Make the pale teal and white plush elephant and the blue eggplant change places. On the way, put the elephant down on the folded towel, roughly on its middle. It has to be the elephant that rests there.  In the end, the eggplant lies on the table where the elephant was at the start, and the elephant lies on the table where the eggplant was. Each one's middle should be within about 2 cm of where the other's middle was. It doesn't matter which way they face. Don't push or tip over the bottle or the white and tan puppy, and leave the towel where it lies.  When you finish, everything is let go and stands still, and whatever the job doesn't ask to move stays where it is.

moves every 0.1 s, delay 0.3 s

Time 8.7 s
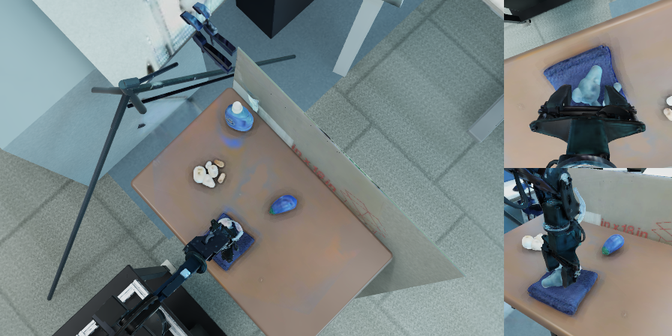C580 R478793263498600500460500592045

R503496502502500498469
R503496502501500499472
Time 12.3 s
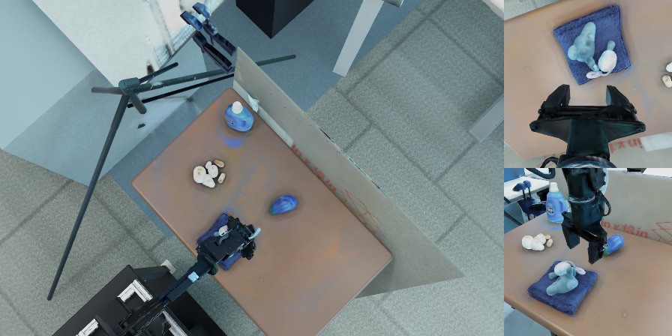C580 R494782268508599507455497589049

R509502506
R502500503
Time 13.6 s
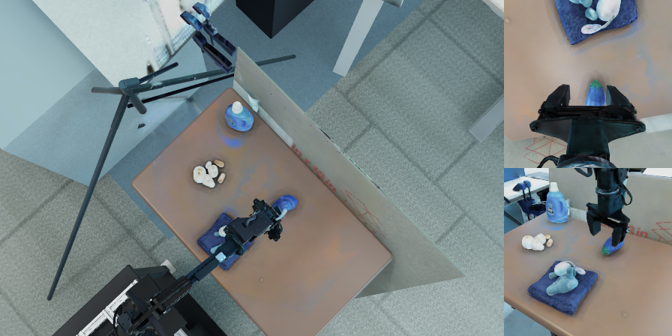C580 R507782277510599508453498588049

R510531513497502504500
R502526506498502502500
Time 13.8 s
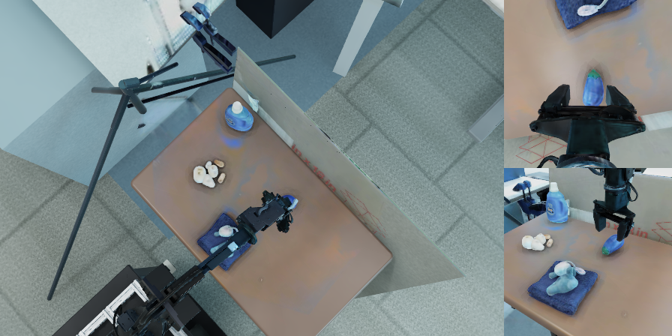C580 R511783280505600504453499588049

R499524502
R499516501
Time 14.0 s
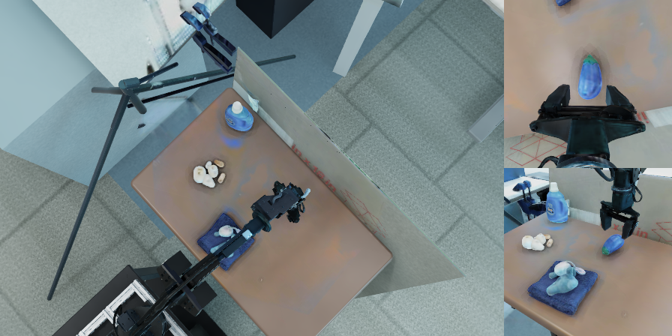C580 R516787284502600502454500589049

R499511503
R499507502500500500460
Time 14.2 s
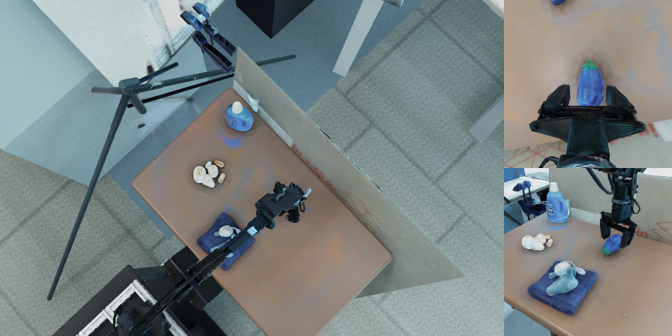C580 R516793284500600500455500589049

R499504502500500500460
R499502502500500499463
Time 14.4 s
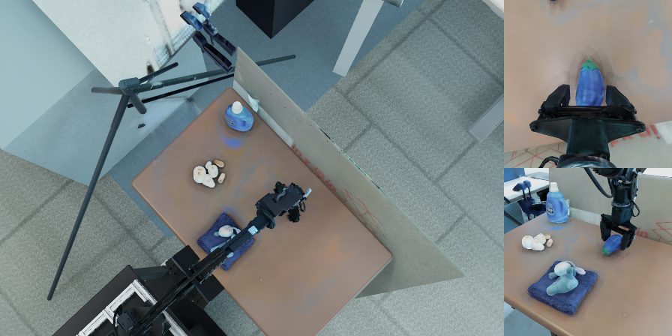C580 R516795285500600500455500589049

R498502502500500500464
R499501503501500500464
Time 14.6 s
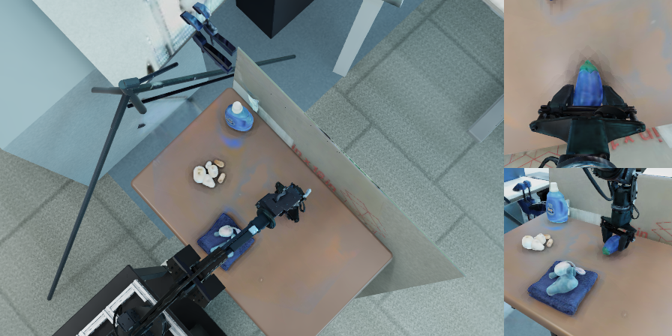C580 R516795285500600500455500589037

R499502502501500499465
R499502502
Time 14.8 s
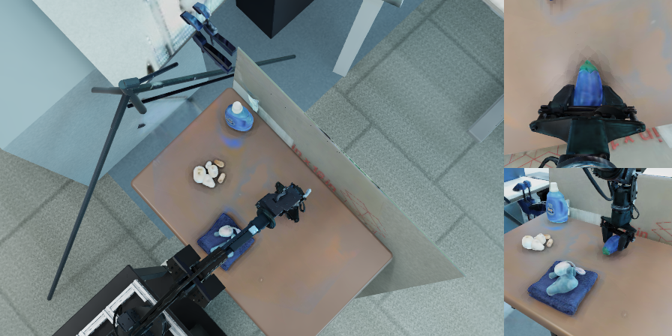C580 R516795285500600500455500589036

R499501502
R498501500
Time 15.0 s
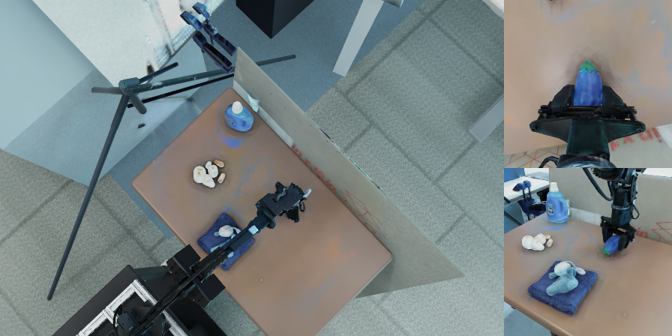C580 R516795285500600500455500589036

R499501501
R499490501
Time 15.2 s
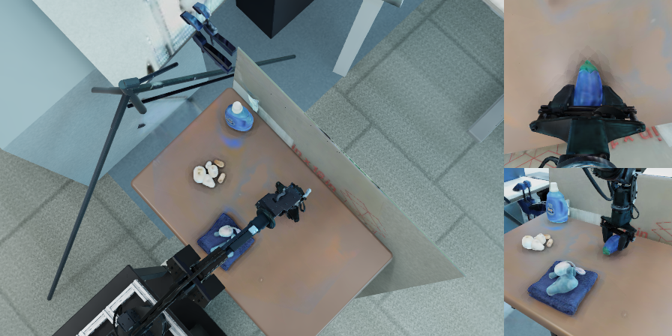C580 R516795285501600500455500589036

R499480500
R498477515
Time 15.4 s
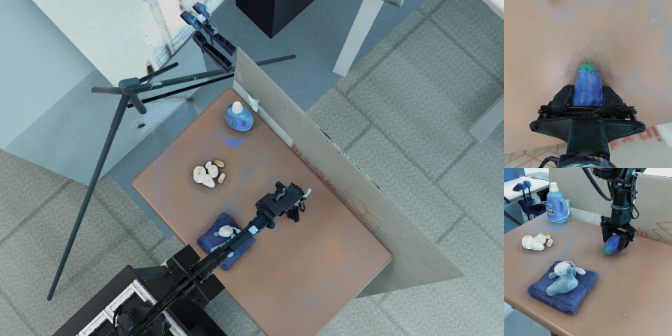C580 R516795285501600501455500589036

R496478528
R496489536
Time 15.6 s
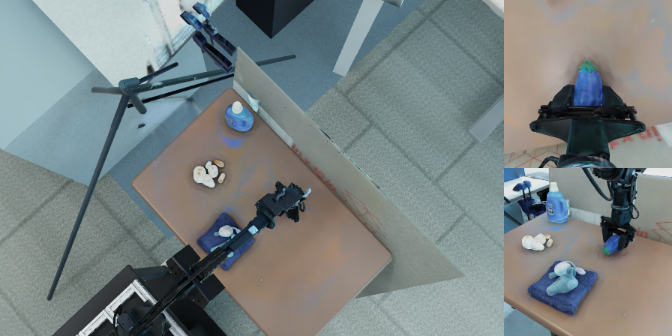C580 R516795285500600500455500589036

R493503537
R494515525
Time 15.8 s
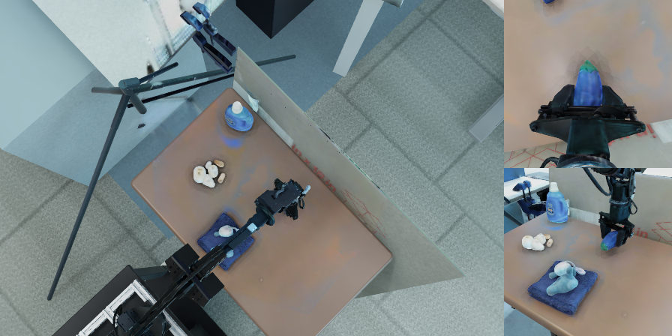C580 R516791288500600500456500590036

R496519514
R499514504
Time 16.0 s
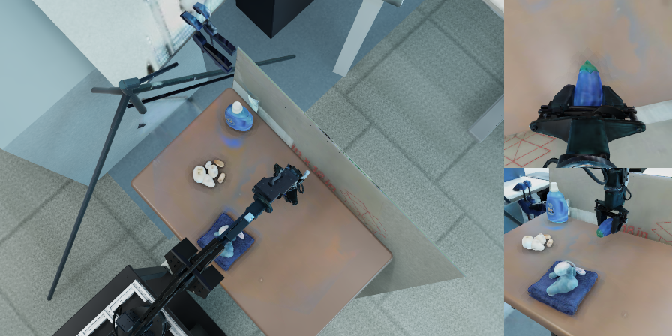C580 R515789298501600501455499589036

R501509500
R502502499500501500514
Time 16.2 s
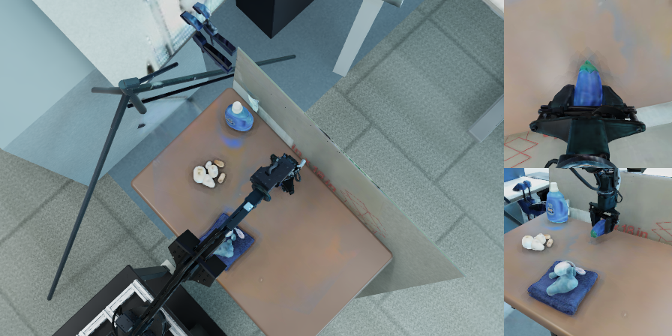C580 R513794302500600500454500589036

R504499499500501500514
R504499498500501500511
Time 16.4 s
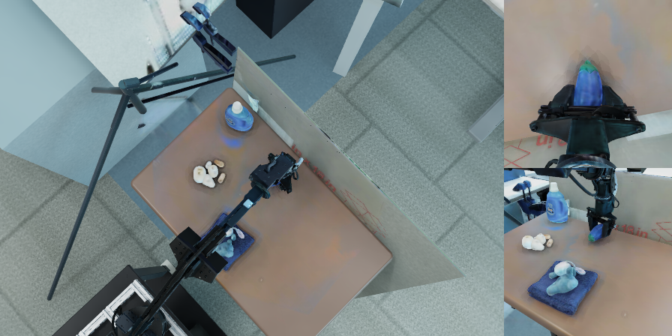C580 R512795302500600500454500589036

R503499497
R502497498
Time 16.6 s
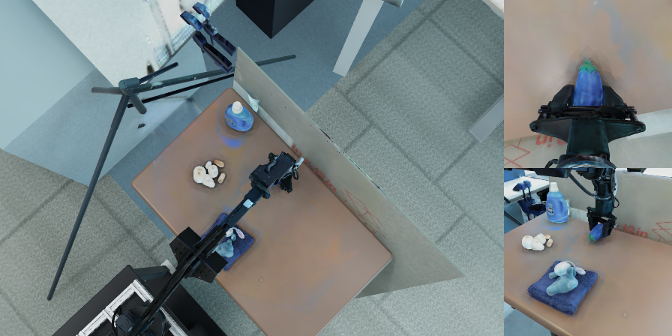C580 R513796302499600499454500589047

R502496498
R502496499
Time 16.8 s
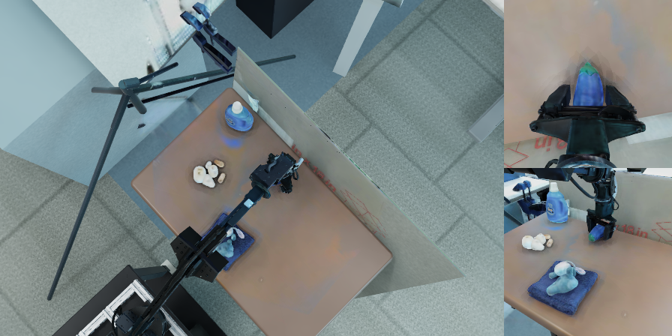C580 R512797302499600499454500589048

R501498500
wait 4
R500490499
R501481499
R498469496501500499500
R496460493503500497500
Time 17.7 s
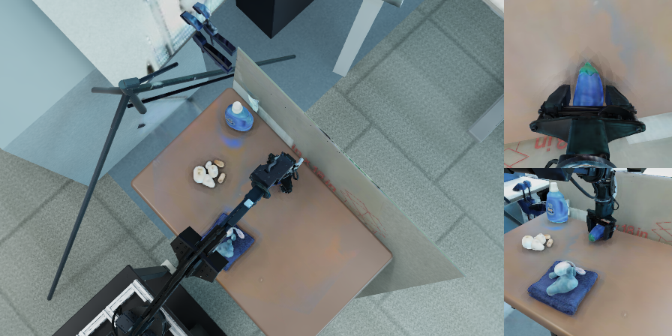C580 R512797302499600499454500589048

R484464477506500494500
R472476461507501492500
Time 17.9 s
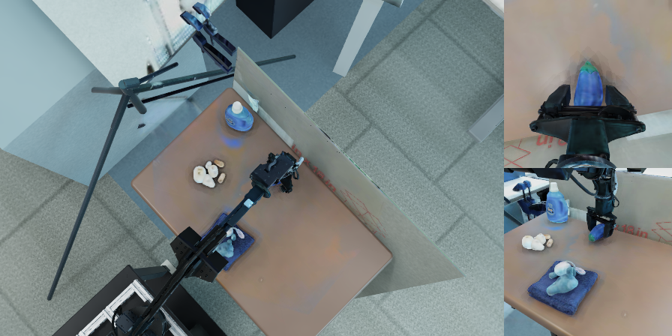C580 R512793302499600499454500589048

R464484451509500489500
R464488448511500487500
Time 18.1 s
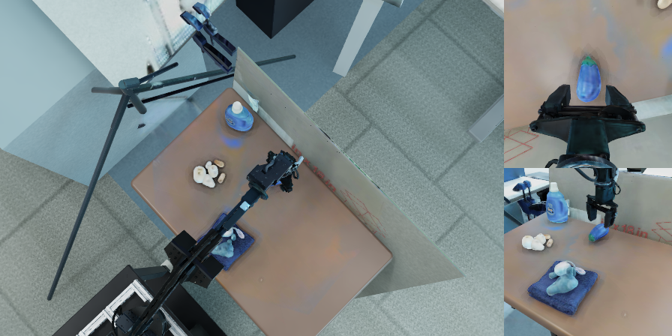C580 R510785299502600503454498589048

R463492447510499488500
R463494447509499488500
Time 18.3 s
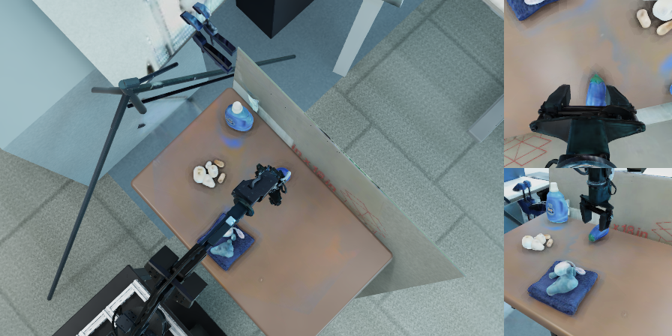C580 R504783292506600508455496589048

R466494450509499488500
R468495454507498490500
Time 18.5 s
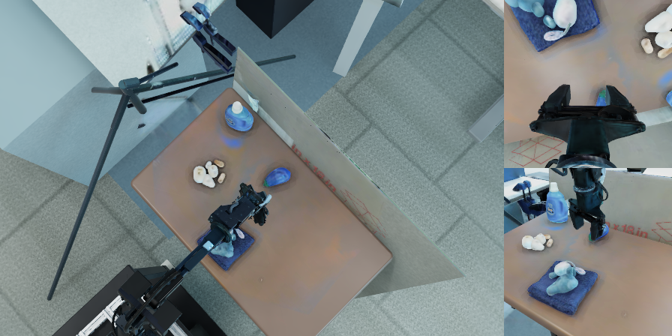C580 R494783279516597517456491590048

R478496466504498493500
R486496477503499495500
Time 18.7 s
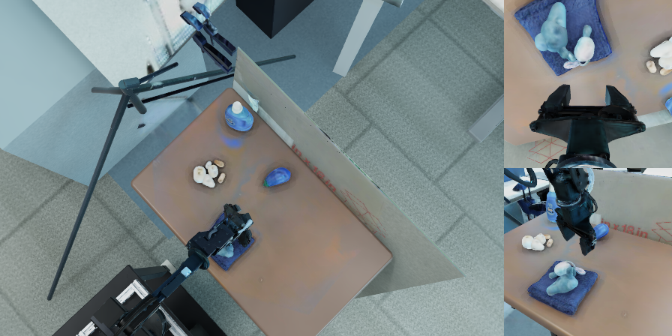C580 R486782269523595523456489589048

R495497490502499496500
R499498497
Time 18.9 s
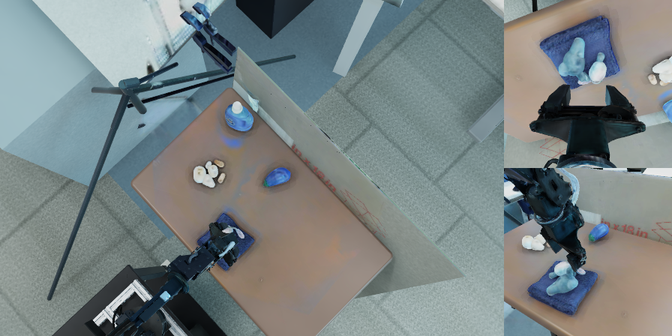C580 R481782263526593525456488589048

hold
hold
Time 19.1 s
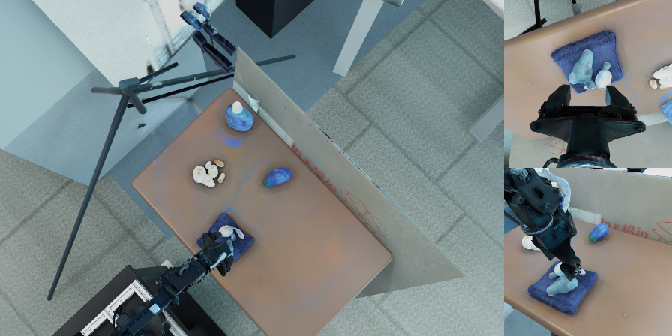C580 R479782259528592527455488589048

hold
R501506498490498509500
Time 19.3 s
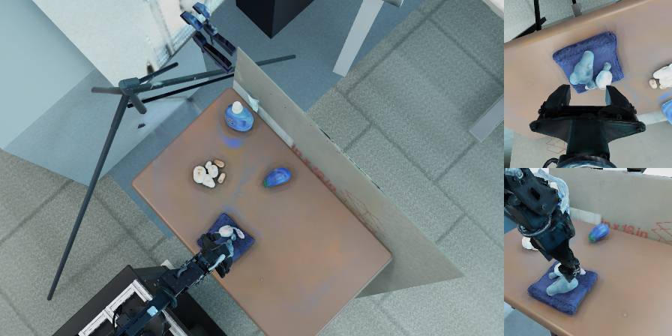C580 R479782259529592527455488589048

R502512496481499519500
R502519497479500521500
R502523498481500520500
R500522498489499512500
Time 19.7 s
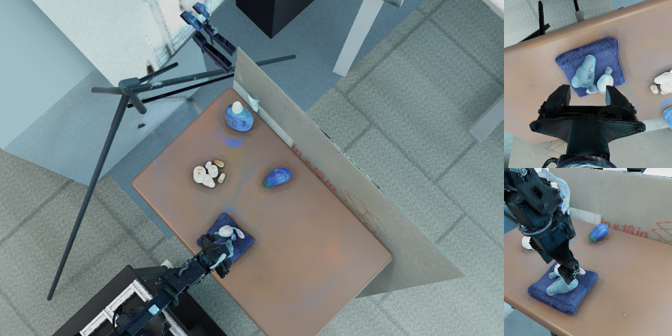C580 R479783258517597516455493589048

R501521499496499504500
R500515499
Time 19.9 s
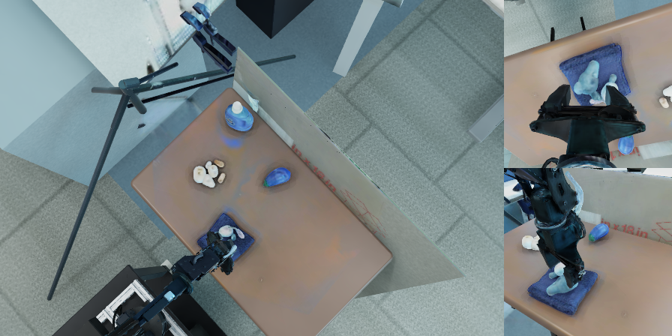C580 R479787257504600504456498590048

R500511499
R500507499500500501460
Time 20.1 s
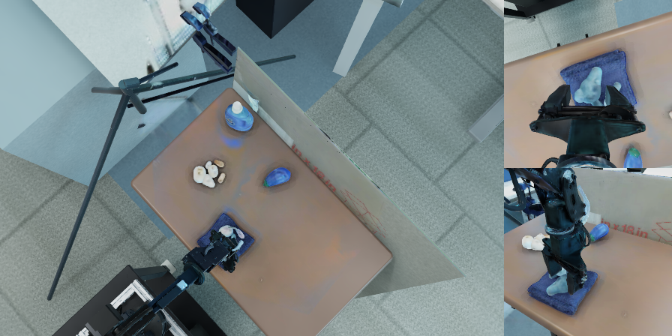C580 R479790257501600501456500590048

R500504499500500501460
R500502500500500500466
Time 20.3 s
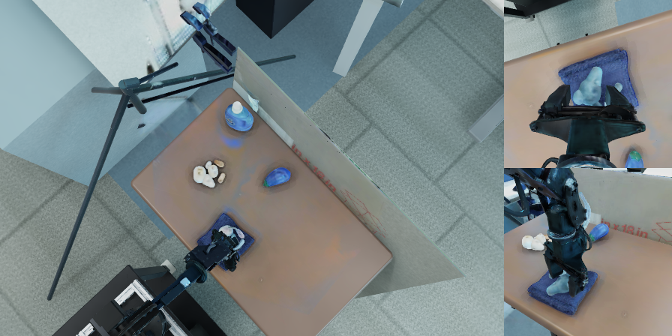C580 R480792258501600501456500590048

R499502500500500500472
R499502500499500501472
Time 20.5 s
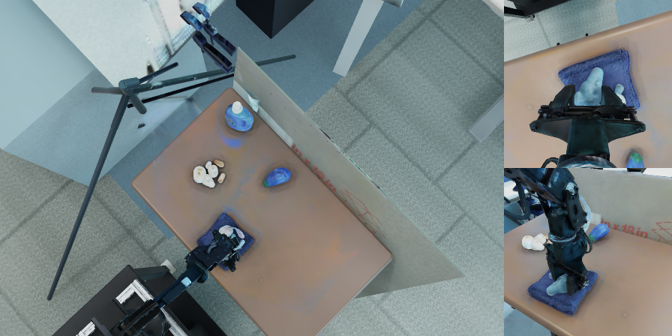C580 R480792257501600500456500590031

R499501500499500501472
hold
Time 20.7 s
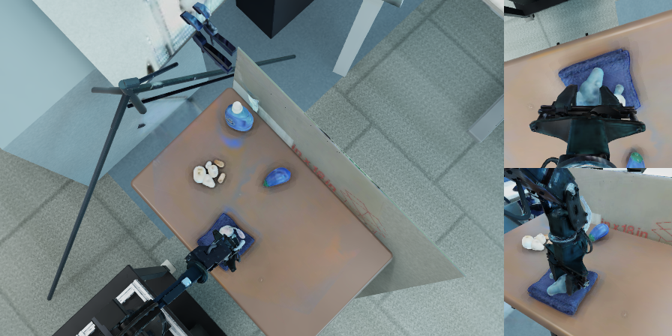C580 R480793257501600501456500590028

hold
hold
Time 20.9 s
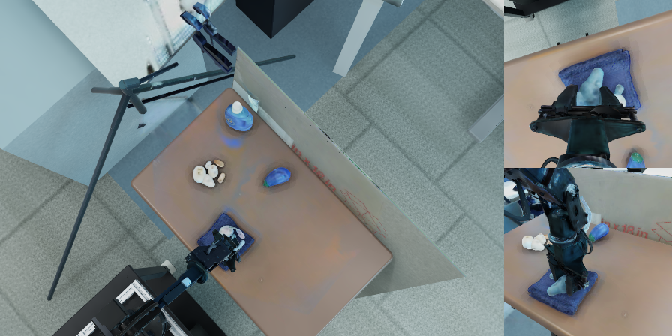C580 R480793257501600501456500590028

hold
R500491500
R500482500
R508474505
R517468512
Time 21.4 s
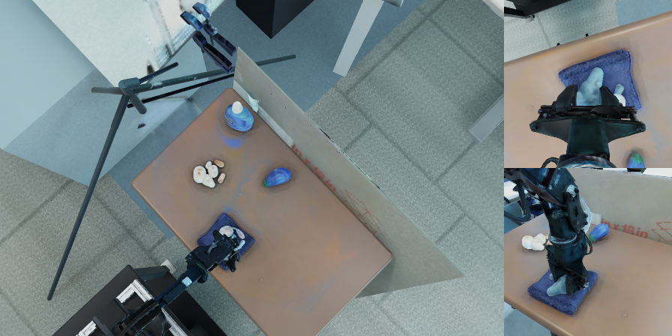C580 R479793257500600500456500590028

R534477522502500498490
R546488528
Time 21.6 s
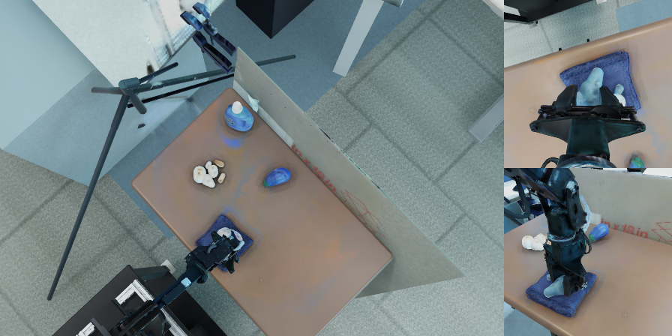C580 R479789257497600498455501590028

R549501528
R545509527
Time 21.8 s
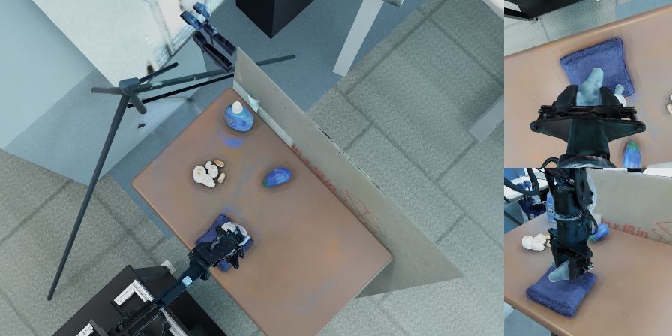C580 R484784260499600499455500590028

R539513523
R534515521
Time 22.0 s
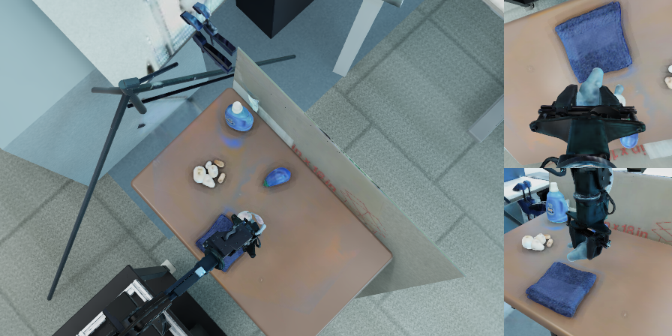C580 R493782266501600501456500590028

R526518515
R519522510
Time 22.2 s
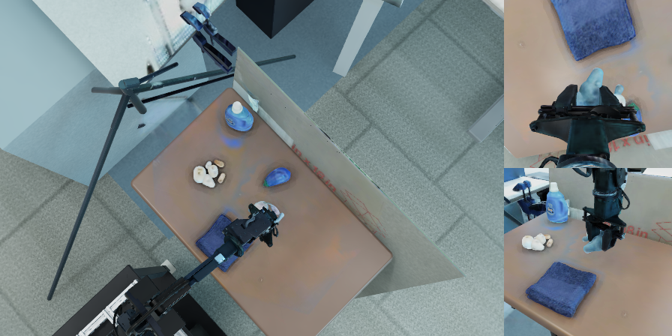C580 R502783272501600500456500590028

R510522505
R506520502
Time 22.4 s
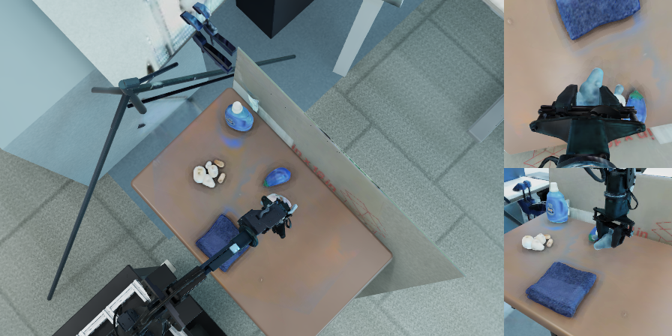C580 R510787277501600500456500590028

R503513501
R502508500
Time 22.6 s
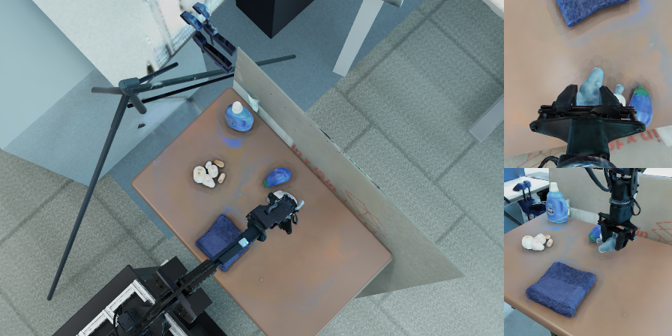C580 R512792278499600499456501590028

R502503500501500499514
R502500500501500499512
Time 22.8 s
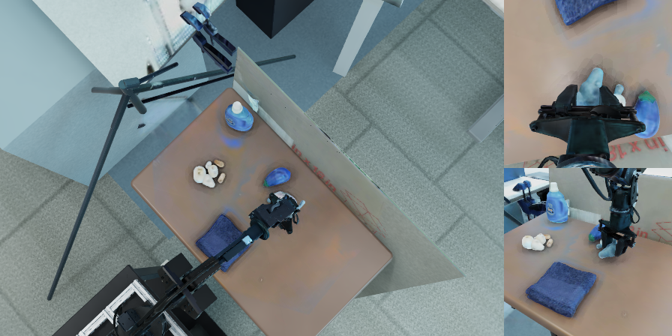C580 R512795278498600498456501590028

R502499500501500499510
R502499500
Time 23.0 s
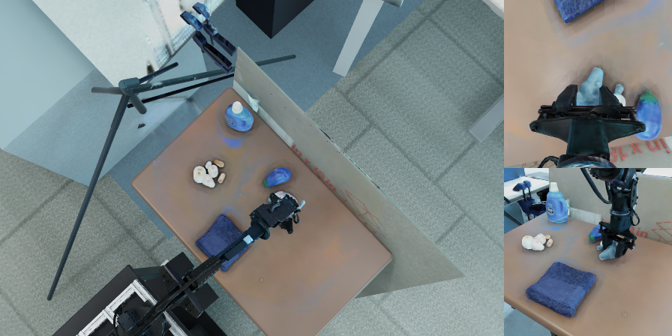C580 R513796278499600499456501590029

R502499501
R502498500
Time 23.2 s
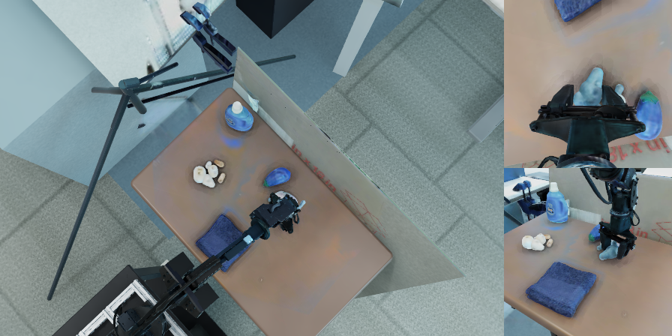C580 R513796278499600499456500590039

hold
hold
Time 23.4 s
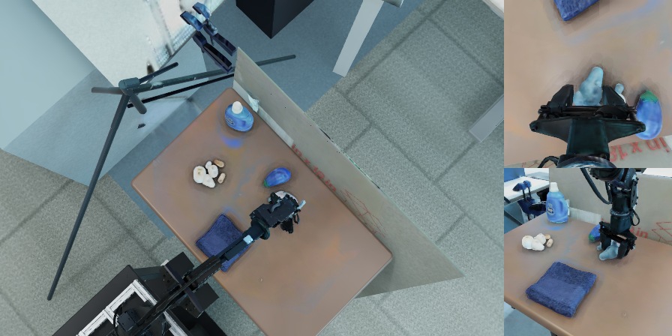C580 R513796278500600499456500590039

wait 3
R500491500
R500484500
R497469498501500498511
R494455495503500496511
R486455486506500493506
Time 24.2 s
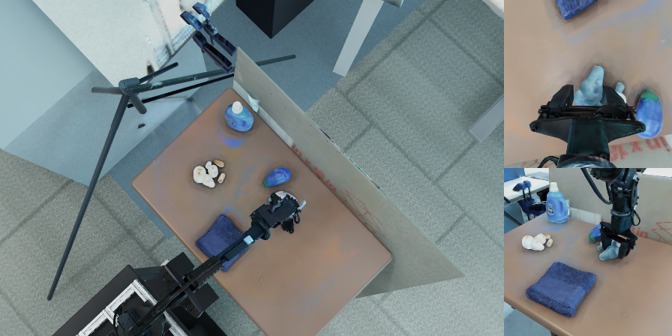C580 R513795278500600500456500590039

R478461479507500491500
R479476480504500494500
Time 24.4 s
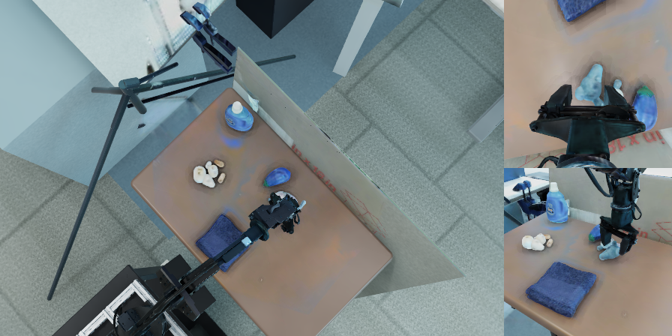C580 R513789278502600501456500590046

R485484485503500496500
R493493492
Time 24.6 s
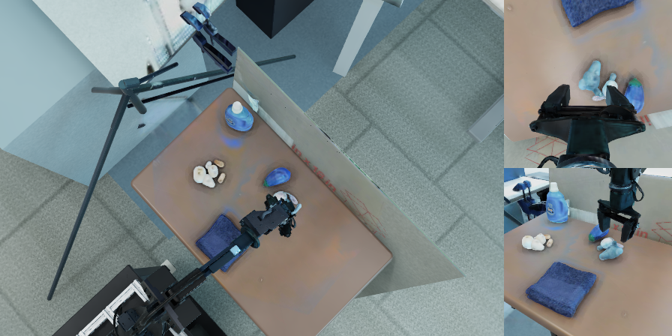C580 R510780275507600505456498590049

R497498497
hold
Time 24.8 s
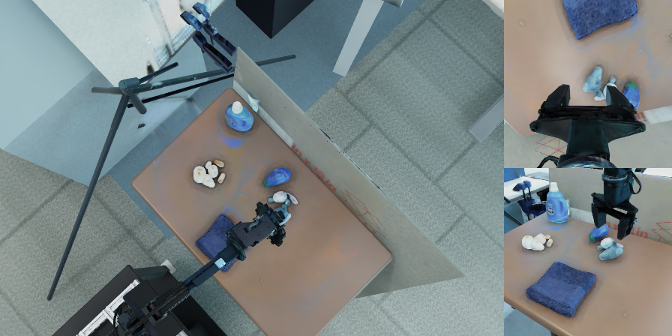C580 R506776272510599508456497590049

hold
hold
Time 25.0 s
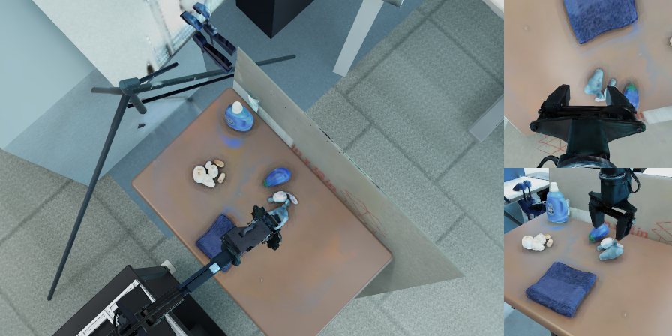C580 R504775270511599509456497590049

hold
hold
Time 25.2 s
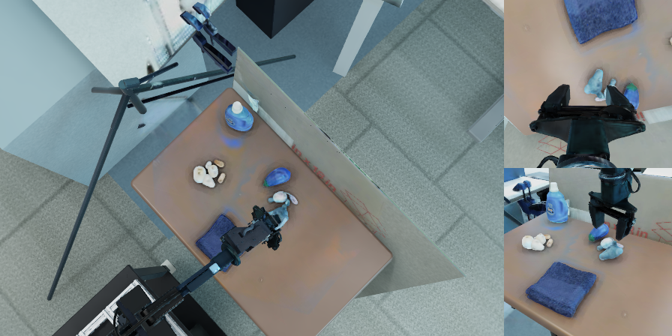C580 R504775270511599509456497590049

hold
hold
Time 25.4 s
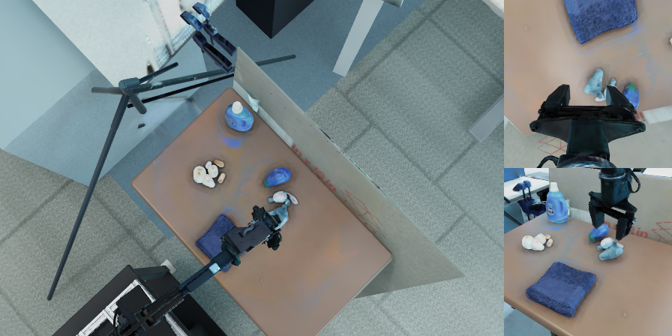C580 R504775270511599509456497590049

hold
hold
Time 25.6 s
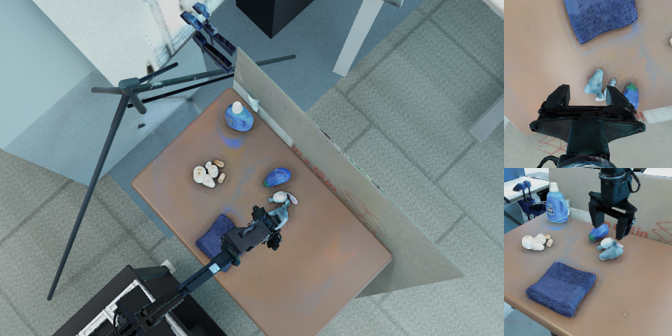C580 R504775270511599509456497590049

hold
hold
